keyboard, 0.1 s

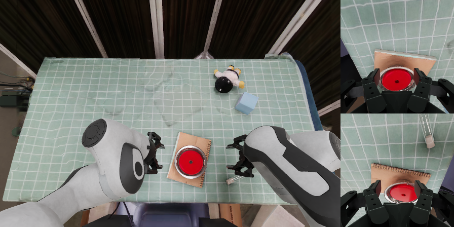R 222 689 99, -42 91 7, -8 4 -100, 59. L -35 690 101, 40 92 -2, 9 -1 100, 60. Camera 826, 0 93 37, 100 0 0

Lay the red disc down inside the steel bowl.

-
